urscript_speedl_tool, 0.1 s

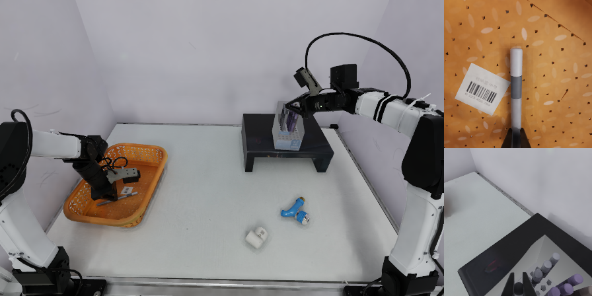R 241 403 689, -69 44 58, 65 3 76, 7. L -369 650 472, 16 99 6, 41 -1 -91, 7. Camera 668, 1 66 75, 100 -1 0

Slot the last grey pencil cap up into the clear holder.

speedl(in_tool([0.000, 0.000, 0.000, 0.00, 0.00, 0.00]), a=5) # right
rq_move(255) # right
speedl(in_tool([0.063, -0.004, -0.245, -0.04, 0.08, -0.01]), a=5) # left
rq_move(255) # left
